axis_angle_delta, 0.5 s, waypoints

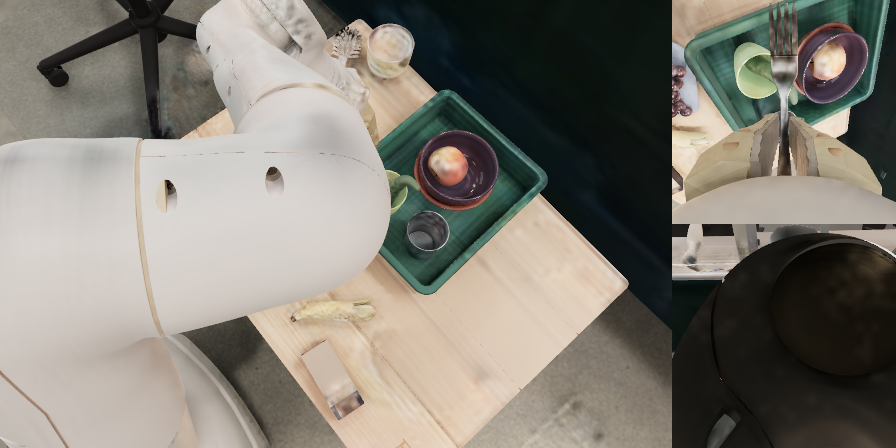R 604 67 233, 30 -40 -87, 90 -20 40, 7. Camera 332 -173 934, 20 24 -95, 75 -66 -1

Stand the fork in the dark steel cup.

position: 1.7 -13.0 2.6; rotation: -0.76 0.49 0.43 32.7; gripper: 0.0
